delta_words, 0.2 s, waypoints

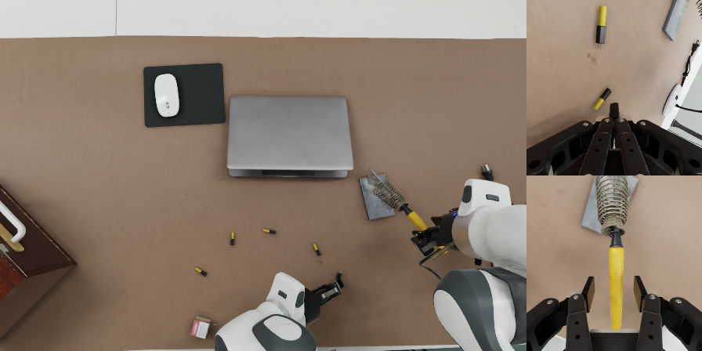R 373 743 -23, 0 100 1, 83 -1 56, 50. L 196 834 -159, 74 63 22, 52 -75 41, 0. Camera 866, 2 99 12, 100 -2 0

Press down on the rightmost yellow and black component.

R left 2 down 14 away 5 tipnear 1 close 1 L left 2 down 1 near 1 tipaway 0 close 1
